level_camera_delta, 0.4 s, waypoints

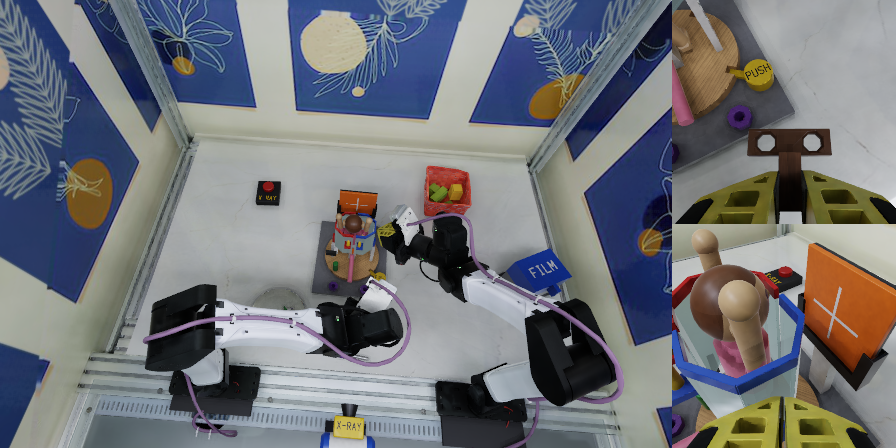R 127 784 457, -75 35 57, 60 -1 80, 0. L 107 837 281, 37 72 58, 84 1 -55, 10. Camera 946, 2 85 52, 100 -2 0

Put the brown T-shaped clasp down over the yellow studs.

R500499501500500501500 L451420566502456499490
